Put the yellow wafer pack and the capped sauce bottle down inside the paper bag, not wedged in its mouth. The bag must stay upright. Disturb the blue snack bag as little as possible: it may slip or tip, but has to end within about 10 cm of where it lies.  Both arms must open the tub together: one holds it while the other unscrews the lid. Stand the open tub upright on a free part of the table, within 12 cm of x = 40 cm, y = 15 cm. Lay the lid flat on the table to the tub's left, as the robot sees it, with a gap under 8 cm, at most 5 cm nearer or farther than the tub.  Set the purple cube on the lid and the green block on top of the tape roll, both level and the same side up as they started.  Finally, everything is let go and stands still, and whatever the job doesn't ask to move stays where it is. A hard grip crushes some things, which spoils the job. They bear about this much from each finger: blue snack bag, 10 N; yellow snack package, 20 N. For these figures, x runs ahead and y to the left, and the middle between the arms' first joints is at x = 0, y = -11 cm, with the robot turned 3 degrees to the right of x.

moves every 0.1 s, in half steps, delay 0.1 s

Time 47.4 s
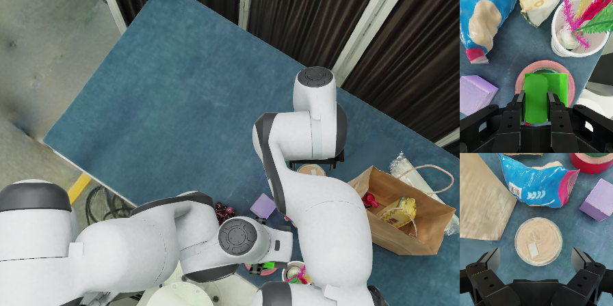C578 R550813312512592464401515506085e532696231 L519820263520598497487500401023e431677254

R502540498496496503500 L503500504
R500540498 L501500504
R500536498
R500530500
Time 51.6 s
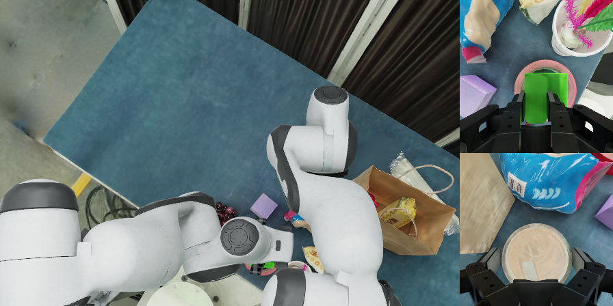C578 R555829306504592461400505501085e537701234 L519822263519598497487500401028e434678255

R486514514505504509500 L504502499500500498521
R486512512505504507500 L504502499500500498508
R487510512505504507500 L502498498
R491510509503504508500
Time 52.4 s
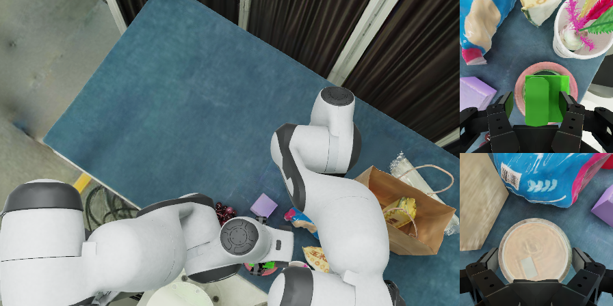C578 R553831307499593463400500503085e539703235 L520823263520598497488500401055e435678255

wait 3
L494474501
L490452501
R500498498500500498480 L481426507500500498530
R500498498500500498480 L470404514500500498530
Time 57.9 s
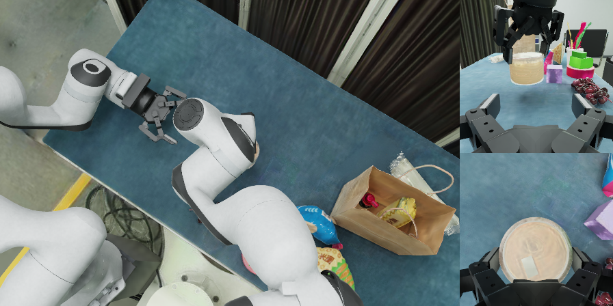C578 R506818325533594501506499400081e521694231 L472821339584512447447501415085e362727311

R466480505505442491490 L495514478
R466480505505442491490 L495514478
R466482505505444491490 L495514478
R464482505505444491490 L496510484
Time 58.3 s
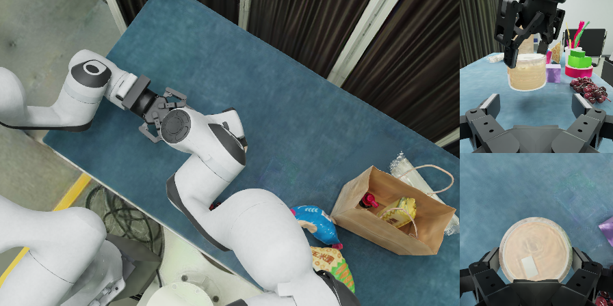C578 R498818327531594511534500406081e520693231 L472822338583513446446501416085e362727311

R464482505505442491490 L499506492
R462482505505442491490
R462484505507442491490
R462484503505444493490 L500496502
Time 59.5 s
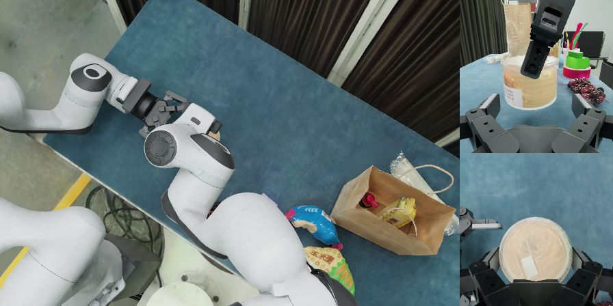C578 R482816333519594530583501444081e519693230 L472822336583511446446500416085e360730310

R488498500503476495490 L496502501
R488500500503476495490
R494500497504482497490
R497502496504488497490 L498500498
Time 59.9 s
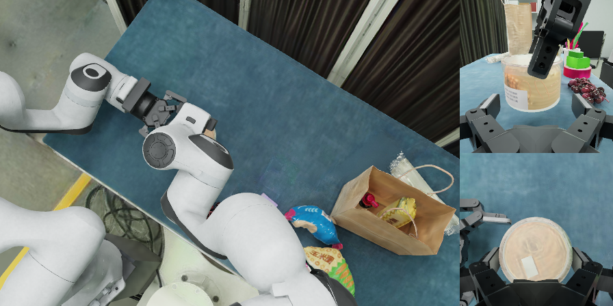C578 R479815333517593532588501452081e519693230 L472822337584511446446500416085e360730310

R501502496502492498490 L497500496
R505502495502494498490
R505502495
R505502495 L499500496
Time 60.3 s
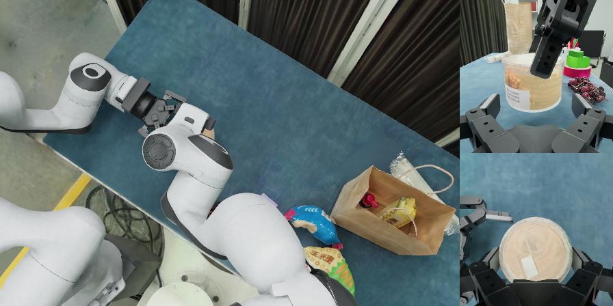C578 R479815333516593533589501454081e519693230 L472823337584512446446500416085e360730310

R503502495 L501500496
R503502495 L501500496
L501498496
hold
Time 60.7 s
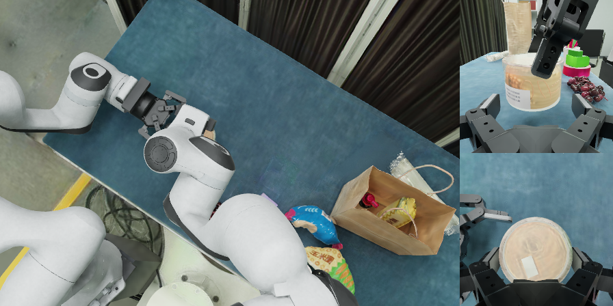C578 R479816333516593533590500456081e519693230 L472823337583512446445500416085e360730310

hold
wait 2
L510500497
L521500493
L529502490
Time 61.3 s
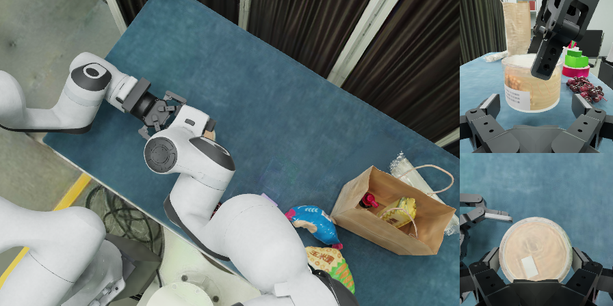C578 R479816333516593533590500456081e519693230 L472823336583512445445500417085e360729311

L537502487
L539504489
L539504491
L539502493502494500500
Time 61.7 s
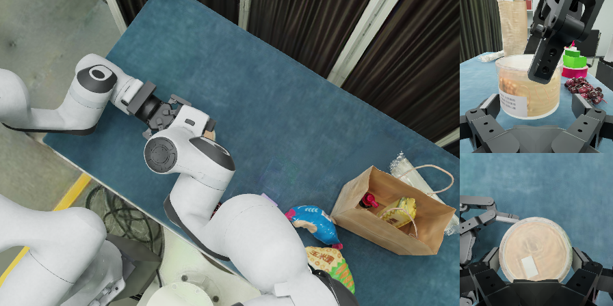C578 R479816333516593533590500456081e519693230 L475823333581513443443499418085e362729312

L539500493500492498500
R498496502 L543496490499492496500
R496496503 L544496486499494496500
R496494503 L548494481499494494500
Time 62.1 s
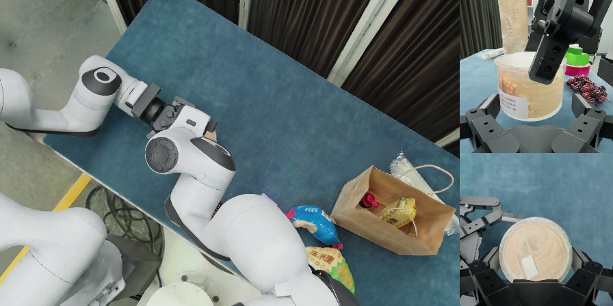C578 R480816332516593533590500456081e520693230 L477825333581515444443499418085e363729312

R496494503 L550494479497494494500
R496494503 L546492480497496492500
R497494505 L538492481497496492500
R499494504 L532490483497496492500
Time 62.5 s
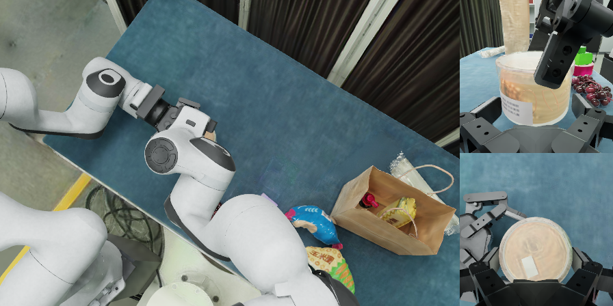C578 R479816332516593533590500456081e519693230 L479825332582516444444499417085e364729313

R501494504 L528490486497496492500
R503496506 L526490486497496492480
R503498504 L526490486497496492480e486524498
R503498504 L524492487497496492481e486524498
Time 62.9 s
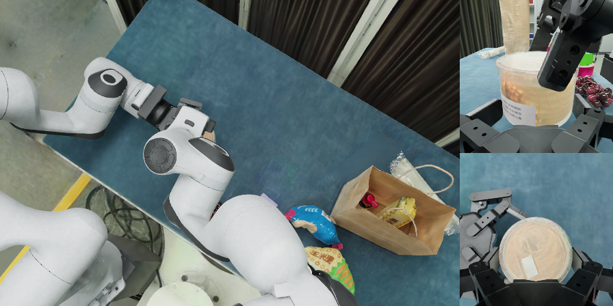C578 R479816332516593533590500456081e519693230 L480825332582516444444499417084e364729314

R499498504 L522492485497496492482
R495498505 L520492485497498490482
R495498505 L518492485497498490483
R493496505 L518490485497498490490
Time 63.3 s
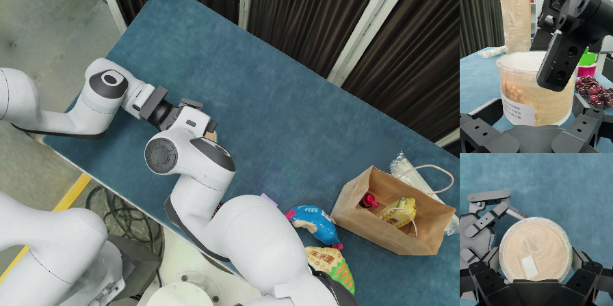C578 R480816332517593533589500455081e519693230 L481825332582516445444499417083e364729314

R493496505 L518490487497498490490
R493496505 L516490488497498490490
R493496505 L516490488497498492490
R493494505502484502490 L514490488497498492490
R493492505502470502490 L511490490497498492490
R493492505502454502490 L511490490497498492490
R493494505500442502490 L511492490497498492490
R494494503500438502490 L513492488497500492490
R494494503500438500490 L513492488497500492490
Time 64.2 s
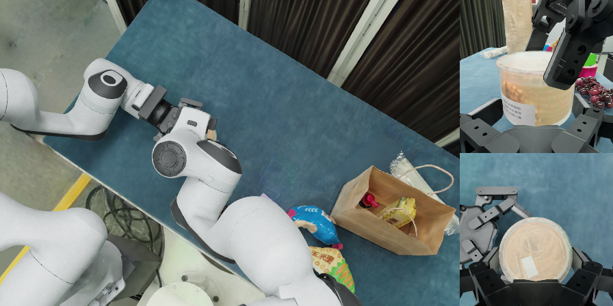C578 R480816332511593536596500471081e521692229 L481825332583516446445499416082e364729313

R492494503500440502490 L513492488497500492490
R493496505500440502490 L511494488497500492490
R489496506501440504490 L509494489497500492490
R485498508501442506490 L507496491497500492490
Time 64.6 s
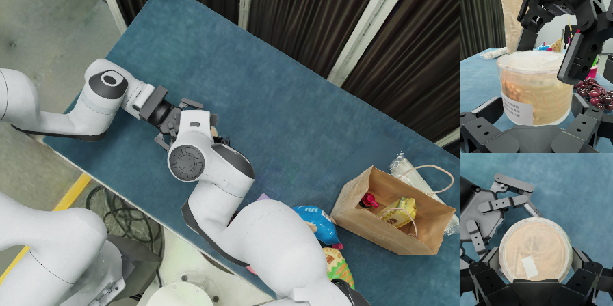C578 R481815332503593537600498496081e525692228 L481824332583515446445499416081e364729313

R479500511499442508490 L505498493499500494485
R472500514498442512490 L505500493499500496489
R470502514498442512490 L503500495499500496489
R468502517498442514490 L502502498502502498489
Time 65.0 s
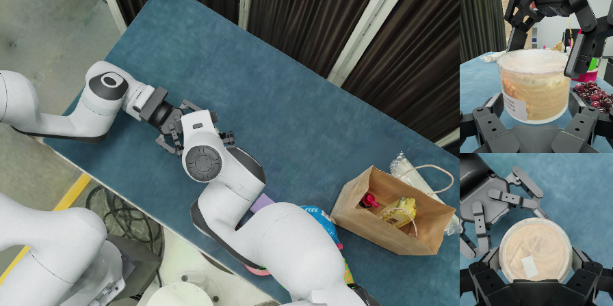C578 R483815331496593536597494524081e530692227 L482824331583513446446499416076e363731313

R468502517498442514490 L502502498
R468502517498442514490
R468502517498442514490
R468502517496442515490
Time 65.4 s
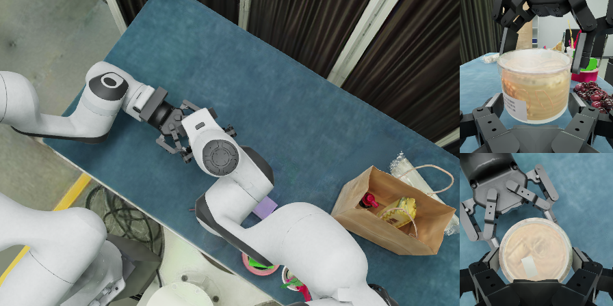C578 R483815331486594532585494552081e540696227 L482824331583512446446500416076e362732313

R468502518496442515490
R468502518494444517490
R466504519495444519490
R466502519495444519490
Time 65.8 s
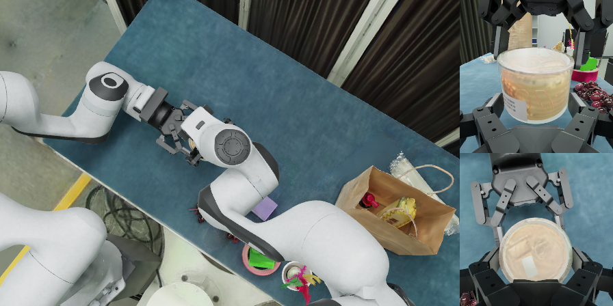C578 R483815330480594526567494574081e548701228 L482824331583512446446500416076e362732313

R468502518495444519490
R468502517495444521490
R468502517495444521490
R468502517495446521490
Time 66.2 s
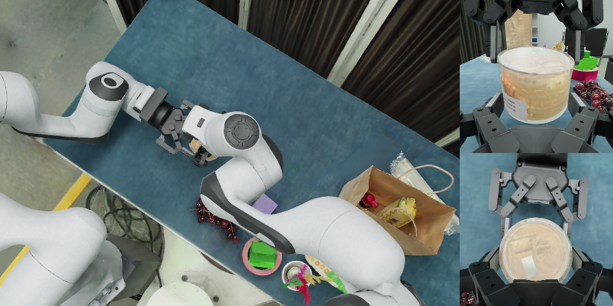C578 R483815330475595517544495590081e555708229 L482824331583513446446500416075e362732313

R468502517495444521490
R468502517495444521490 L502496498
R470502516495446521490 L502496498
R472504514495446519490 L501494496
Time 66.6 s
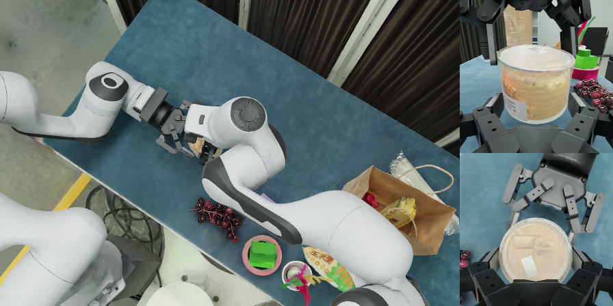C578 R483814331471595508519498598081e559714231 L482825331583513446446500416075e362732313

R472500514497462519490 L501494496
R470496514497476519490 L501494496
R470488514497488519490 L500494498
R470482514497492519490 L500494498
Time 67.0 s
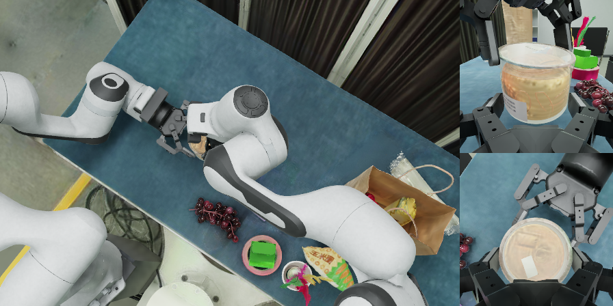C578 R483814331470595501502499600081e561718233 L483825331583513446446500416075e362732313

R470476514497494519490 L500494498
R470472516498496518490 L500496500
R474472516498496516490
R478476513498496516490 L495502507
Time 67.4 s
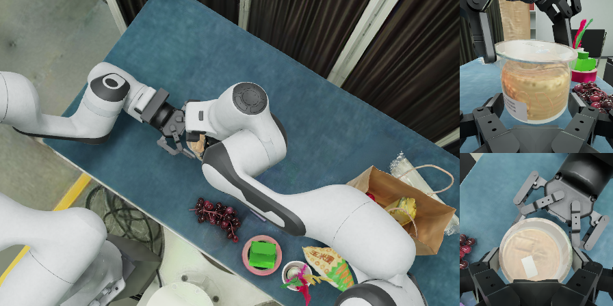C578 R482811331469595500500500600081e561718233 L483824330583512445445500417075e362732313

R478470513498496516490 L495502507
R478470513498496516490 L495504507
R480472513498496516490 L495504507
R482476513498496516490 L495504507
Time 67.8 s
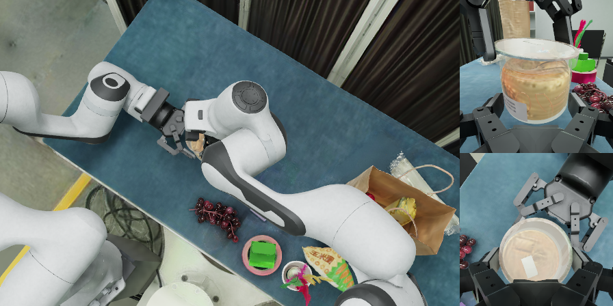C578 R481811331469595500500500600081e561718233 L483823330583511445444500417075e362732313

R482486504496496515490 L495504509
R483498496494496515490 L495504511
R483502490494494515490 L495504511
R485504492494496513490 L495502511
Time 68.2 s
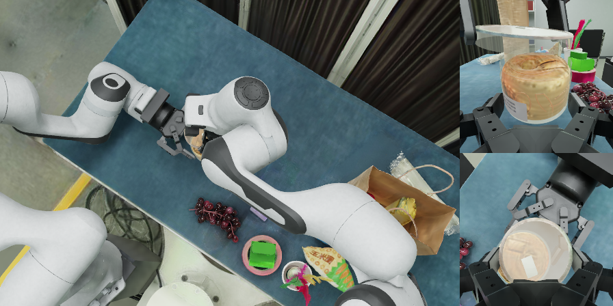C578 R481807333467594502501498600081e560718233 L483823329582512444444500417075e362732313

R491504495495496509490 L497502510
R495502497497498506490 L497500508
L499500506
hold
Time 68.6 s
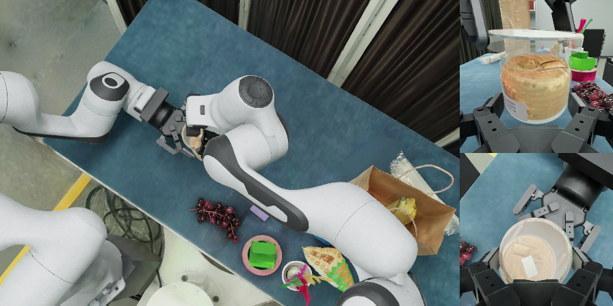C578 R479808333463593499499500600081e561720234 L483824330583512445445500417075e362732313

R502496498
R504496497
R504498497
R504500497
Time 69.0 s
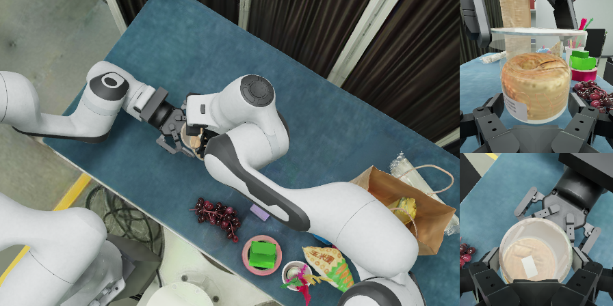C578 R479808333461592499499501600081e562721234 L482824331583512445445500417075e362732313

R504502497
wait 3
L492516503503498508490
L483534508508498515490
L473552510513500522490
L465564507518502528490
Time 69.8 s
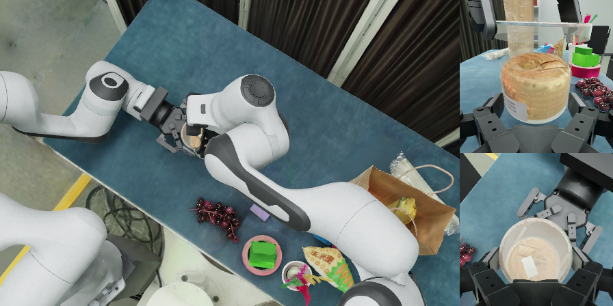C578 R479807333461592499499501600081e562721234 L482826332584515447447500415075e362732313

L469562498515506524490
L477556493511508519490
L486544488508508513490
L492536489505508509490
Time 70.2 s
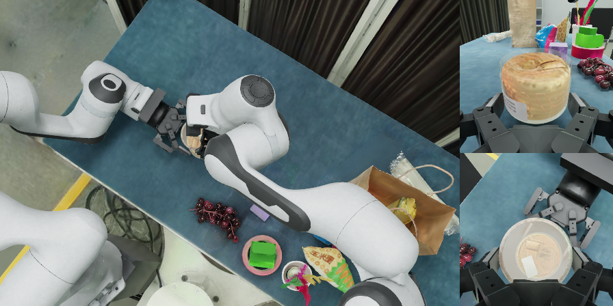C578 R479808332461592499499501600081e562721234 L479834334583525450448499414075e363731314

L493530491505508507490
L493526493505508505490
L494522497506508503514e507506507
L494518499506506503510e505506505
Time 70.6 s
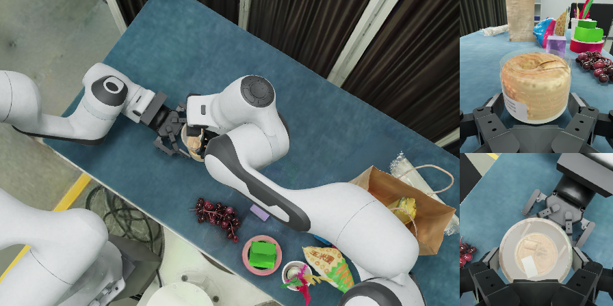C578 R479808332462592499499501600081e562721233 L478837333582527449448498415075e364731315

L496514501504506501510
L498512500504504501500
L498512500504504501500
L498512500504504501500
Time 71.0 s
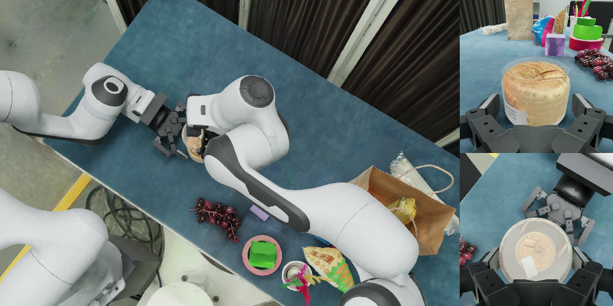C578 R479808332463593499498501600081e562720233 L478837333581528449447499415085e364731315

L498510500
L500508500
L502508500
L502506500
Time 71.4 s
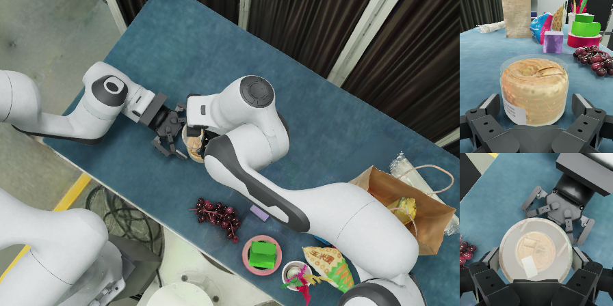C578 R479808332463593499499500600081e562720233 L477838333580529448446500416085e365731315

L502504500
L487496510
L470490520
L454482531
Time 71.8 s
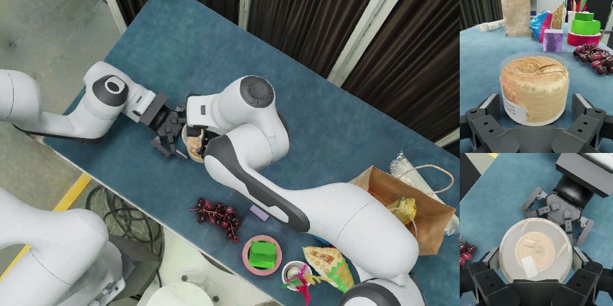C578 R479808332462593499499500600081e562720233 L477839333580530448445500416085e365732315

L440474536
L430464546498502500500
L424458553501502504500
L437462543501502506500
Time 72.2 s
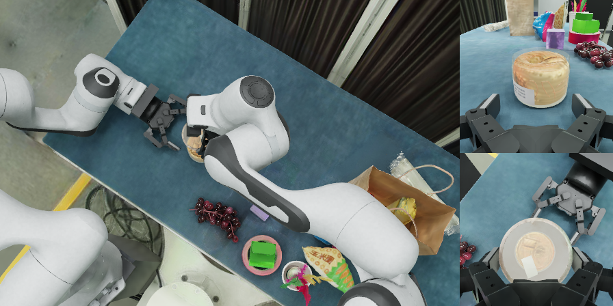C578 R479808332462593499499500600081e562720233 L471838340581530449446501416085e363731314

R487504508 L438458545501502508500
R474508516 L440452547501504510500
R463512523 L435448553504504512500
R467512525 L444452546501504510500e497466480
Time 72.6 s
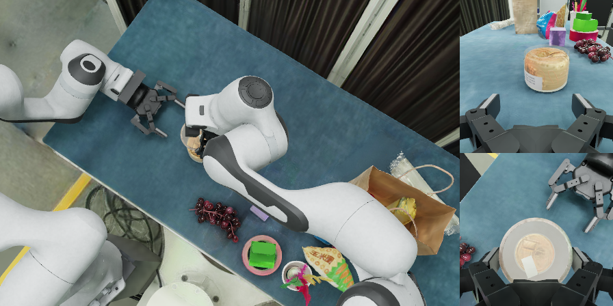C578 R478808333462593499498500600081e561720234 L463835349580532450447501415085e363729312

R455516539 L442450548503504510500e495468480
R444520550 L442448550501502510500
R431524558 L439446557503502510500
R439522553 L447452544501502508500
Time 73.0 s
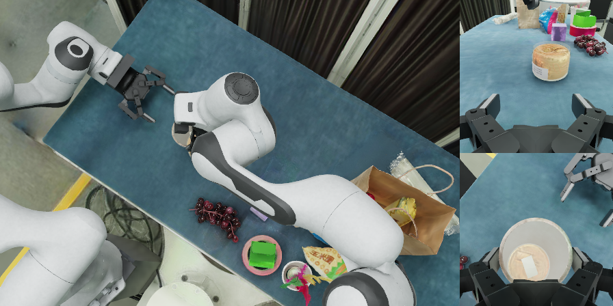C578 R473810335463593500498500600081e557721238 L456831357578537450446501416085e363726311

R434532551 L446450546501502508500
R435540553497502506490 L446448548501504510500
R431550556495502507490 L441446555503504510500
R440548549495502507490 L452450545503504510500e501484492
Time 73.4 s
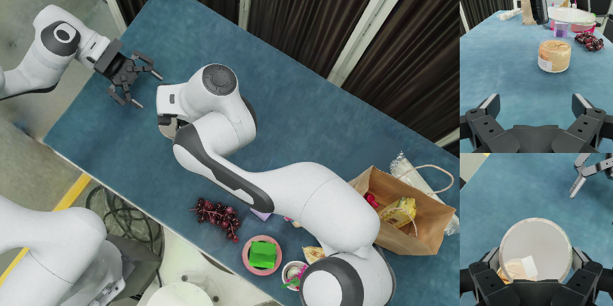C578 R463813342465594501498498600081e548723245 L447827366577541452446501416085e363725310

R449566541495502507490 L450450549503504510500e501488496
R462580533495504507490 L451448551503502510500
R470594530497504506490 L445446558503502508500
R477584525497502506490 L454452547501502506500
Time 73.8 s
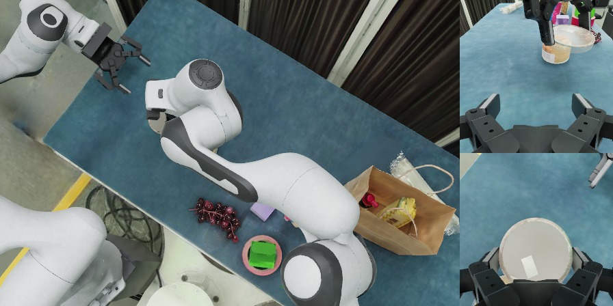C578 R456820346465594500498499600081e542729250 L440822375575547453446501416085e363724310

R483578521497502505490 L454452549501502506500
R486570518 L456454550501504508500
R490562517 L459456552501504508500
R492558515 L460460550501504506500
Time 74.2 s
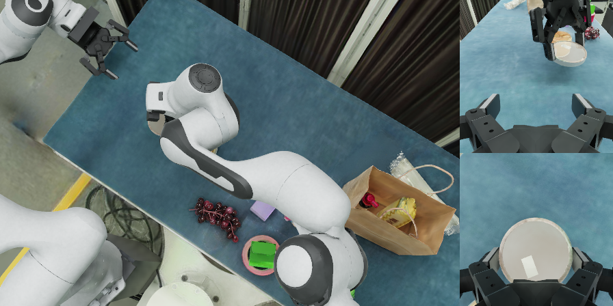C578 R455829347464593499499501600081e540734253 L432817383573551454446501416085e364724311

R492546513 L474470534
R491544511 L479474527498502502500
R491542511 L485478522
R493544511 L485478520498502500500e499518508
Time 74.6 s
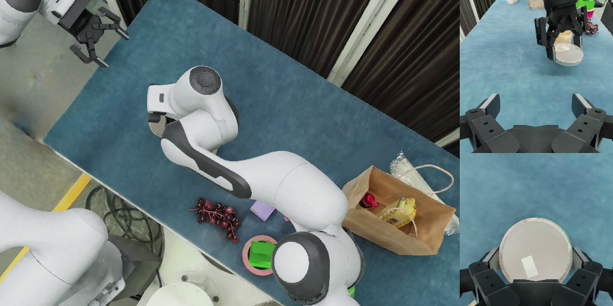C578 R455833348464593499500501600081e539736254 L427814390571554455446500416085e366725313

R491544511 L487480520
R491542511 L491480519
R491538511 L496478515
R491536511 L501480510
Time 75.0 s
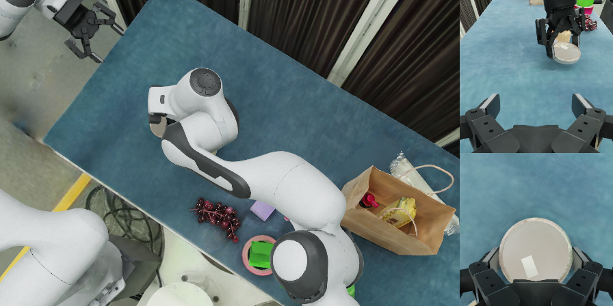C578 R455836348464593499500501600081e539738254 L424813392569556455446499416085e366726314

R491538511 L505482505
R491540509 L508482503
R491540509 L508482501
R491536509 L508482499
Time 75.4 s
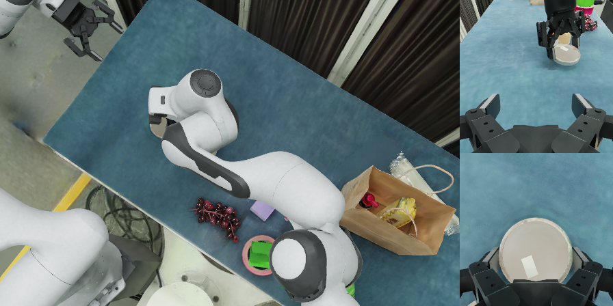C578 R455837348464593499500501600081e538739255 L423813393570556455446500416085e366727314

R491532509 L506484501
R493528511 L504488501
R493526511 L502494500
R493524507
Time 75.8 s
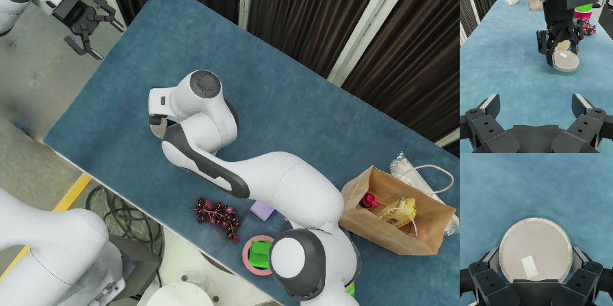C578 R455839348464593500500500600081e538740255 L424811393570554454445499416085e366728315

R493518505
R494510501
hold
R500492500
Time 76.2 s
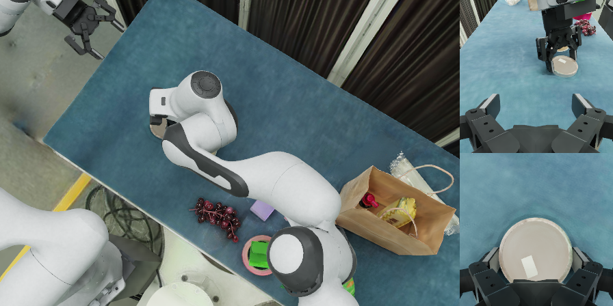C578 R454843349463593499499501600081e537744256 L424811393570554454445499416085e366728315

R500500500 L500500500
hold
hold
hold
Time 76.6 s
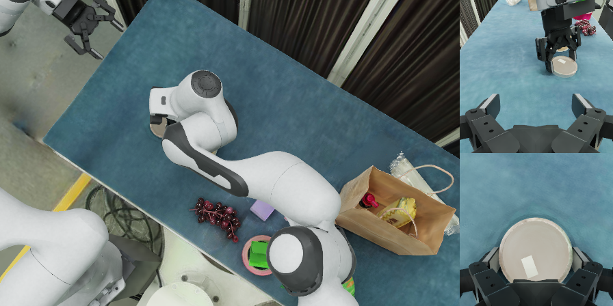C578 R454843350463593499499500600081e537744256 L424811393571554454445500416085e366728315

hold
R499500496500500500514
hold
hold
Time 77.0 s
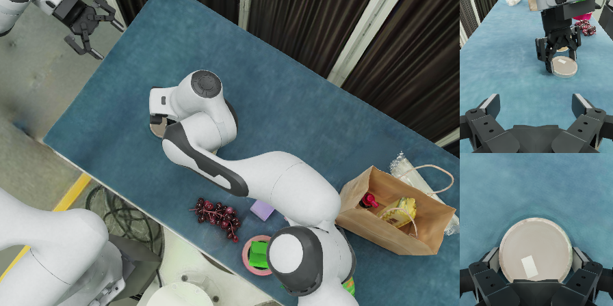C578 R454843350463593499499500600081e537744256 L424811393571554454445500416085e366728315

hold
hold
hold
hold
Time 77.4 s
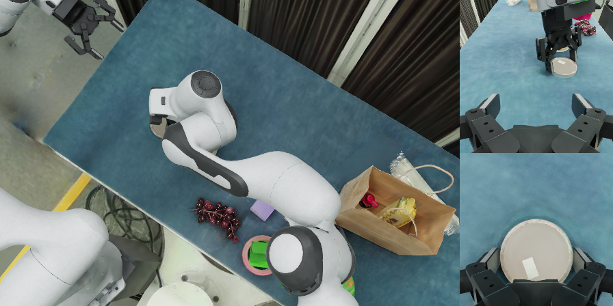C578 R454843349462593499499500600085e537744256 L424811393571554454445500416085e366728315

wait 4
R502488498
R502480498
R502472498
R504464497
R508436497
R511412494
R538390469495508493495
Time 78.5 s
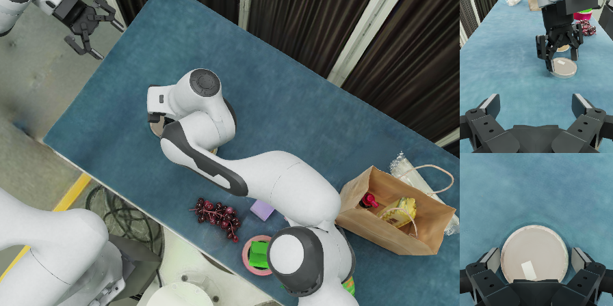C578 R452839351461592501499499600085e538743256 L424811393571554454445500416085e366728315

R565380443492516489495
R584400420490520485495
R594426406490522483500
R593452400490522483500
